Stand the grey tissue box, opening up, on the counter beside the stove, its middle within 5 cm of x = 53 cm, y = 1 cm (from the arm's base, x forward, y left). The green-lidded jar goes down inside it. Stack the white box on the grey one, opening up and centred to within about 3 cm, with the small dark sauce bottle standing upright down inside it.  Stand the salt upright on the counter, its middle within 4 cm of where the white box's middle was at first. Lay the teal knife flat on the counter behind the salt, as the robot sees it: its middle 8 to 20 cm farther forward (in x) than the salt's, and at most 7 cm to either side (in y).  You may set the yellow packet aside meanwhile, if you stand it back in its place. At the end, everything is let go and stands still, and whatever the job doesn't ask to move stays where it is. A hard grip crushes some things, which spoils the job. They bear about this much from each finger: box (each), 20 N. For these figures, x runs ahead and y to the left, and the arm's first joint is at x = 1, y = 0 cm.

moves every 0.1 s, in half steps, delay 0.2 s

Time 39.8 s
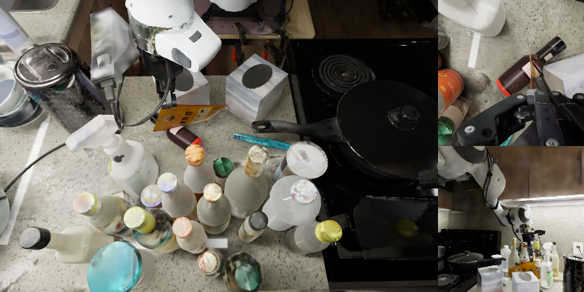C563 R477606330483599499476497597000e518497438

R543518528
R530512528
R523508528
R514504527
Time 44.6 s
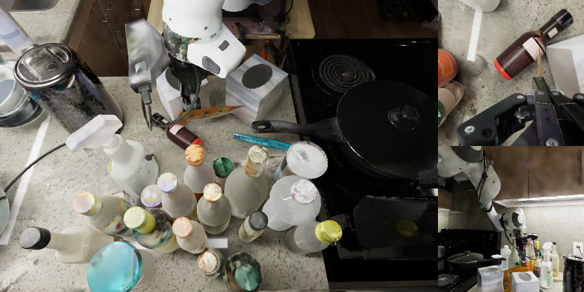C563 R485612333484599498477498597000e520496439

R504500505
R502500503
R502498503
R501496502
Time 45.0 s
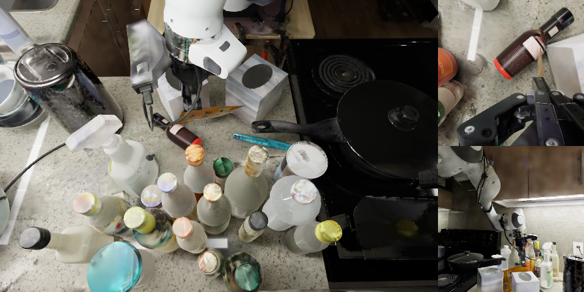C563 R485612333484599498477498597000e520496439

R500496503
R500496503
R500496503
R500496503
R498496501
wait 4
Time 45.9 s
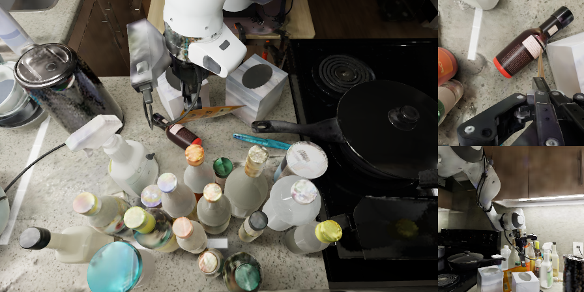C563 R485612334485599498478498597000e520496440

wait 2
R496504501
R492508499
R488512497
R485516496
R485516493
R484520492
R485524489
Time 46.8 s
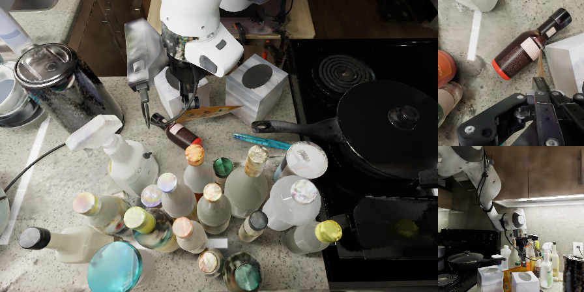C563 R484612334485599498479498598000e519496439

R483528487
R482530486
R485528486
R484528484
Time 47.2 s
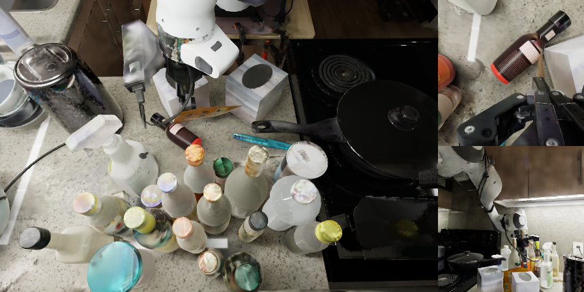C563 R482614334485599498479499598000e519496439

R486530483
R486530483
R486528483
R488528484
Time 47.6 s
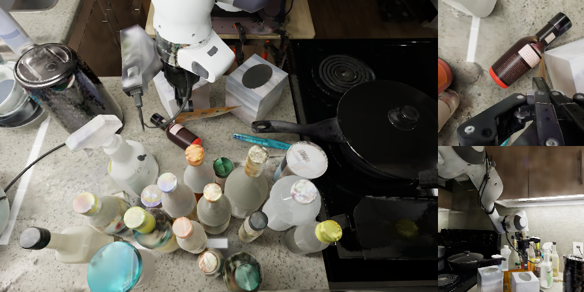C563 R481616334485599498479498598000e519497438

R491528484
R493528483
R494524485
R494520485
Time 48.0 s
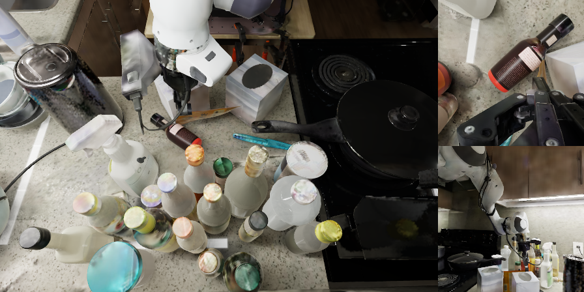C563 R480618334485599498479499598000e519498437

R494516485
R494514485
R494512485
R494512485
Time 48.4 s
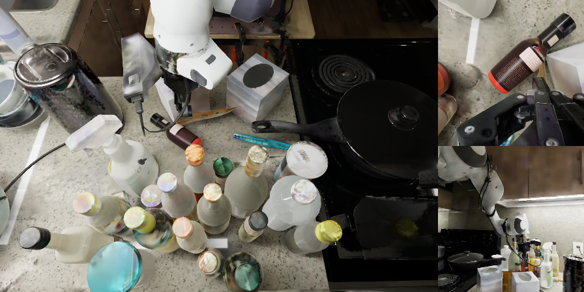C563 R480620334485599498478499598000e519499436

R493508487
R496504491
R498500494
R498498497
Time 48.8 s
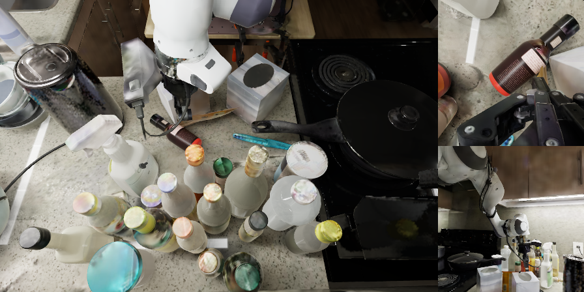C563 R480621333485599498477498597000e519500434

hold
R500496503
R500498503
R501498504
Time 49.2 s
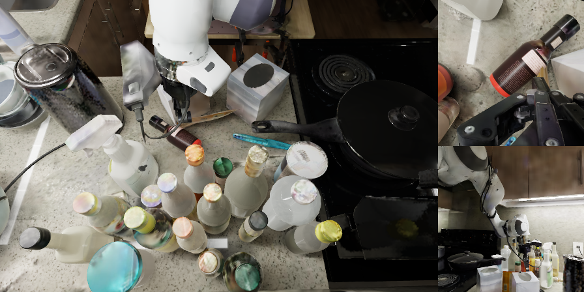C563 R479621332484599498477498597000e520500434

R501498504
R501498504
R501498504
R501498504
R501498504
R501498504
R501498504
R501498504
R501498504
R501498504
R501498504
R501498504503500510500
R501500504504500519500
R501502504512502531500
R504504505518506539500
R501508502524510544500
R495508494530512548500
R489510485531516547500
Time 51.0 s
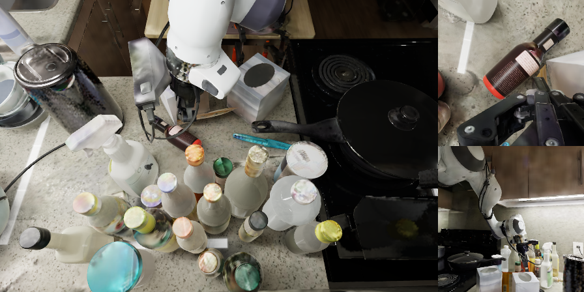C563 R481620335471596505477488597000e523502432

R485510479530516545500
R482508476520512535500
R481506474512508526500
R484504477504506519500
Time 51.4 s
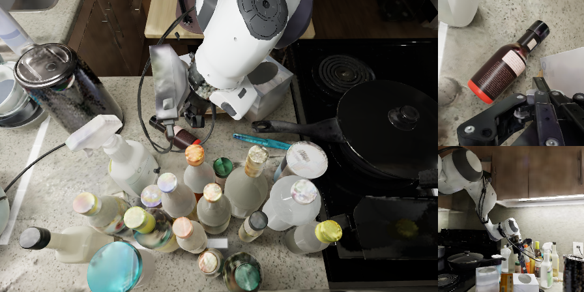C563 R481622335457587522486469594000e529508427

R486498483501506514500
R488496487499504513500
R492496489501504512500
R495498489500504510500
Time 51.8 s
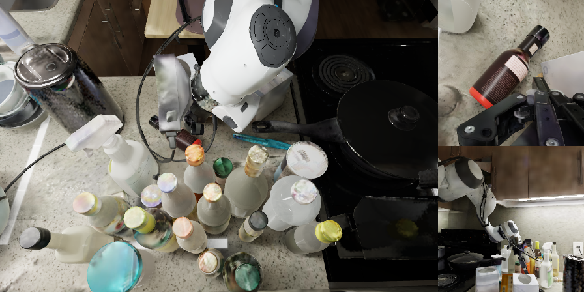C563 R480622334454586523488468594000e531512424

R499502491500502507500
R498504494
hold
hold
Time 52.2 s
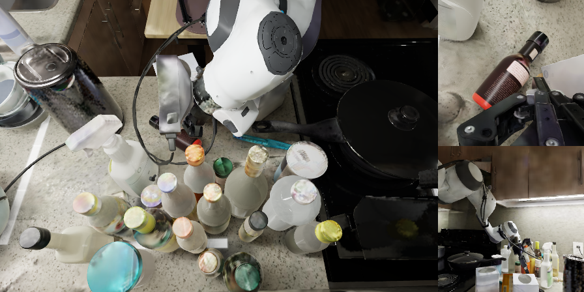C563 R480622333451584524491467594000e531513423

hold
R500498503
R502498503
R502498503
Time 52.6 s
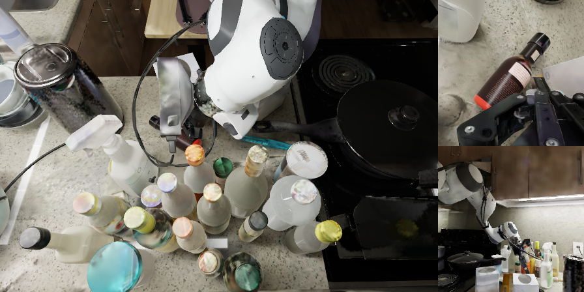C563 R479622332450583524491467594000e532514423

R502498503
R502498503
R502498503
R502498503
R502498503
R502498503
R502498503
R502498503
R502500503
R502502503
R502502503
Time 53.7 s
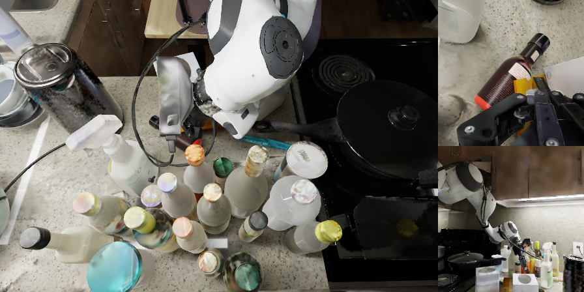C563 R479621332450583524491468594000e532514423

R502504503
R502502503
hold
hold
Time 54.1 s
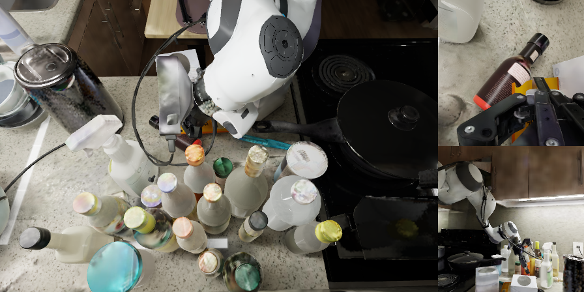C563 R479622333451583524491467594000e532513423

hold
hold
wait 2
R517494503495500486540
R536488506490500473540
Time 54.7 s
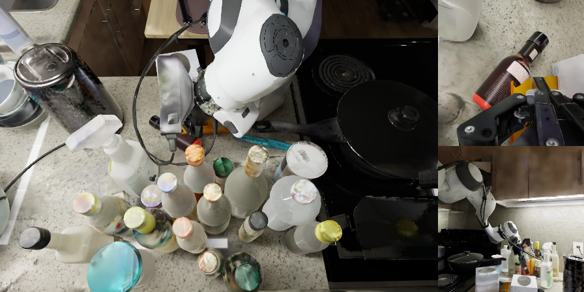C563 R479621333451584524491467594000e531512424

R555482507486500461540
R561478510483500453534
R565478512484502457526
R567482511485502462517
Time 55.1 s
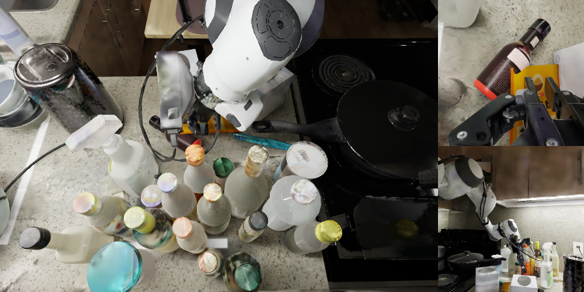C563 R487619334465592520487474596032e528507427

R569490510485504466509
R572498507485504469500
R570502504486504471500
R567502504486504471500
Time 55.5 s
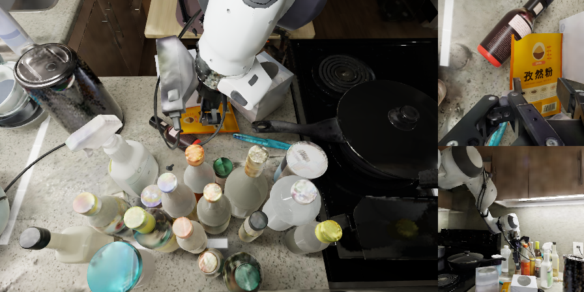C563 R496616335480597516485481597045e525502432

R564500503486506471500
R562498504486506471500
R541500502489504478500
R520502500493504487500
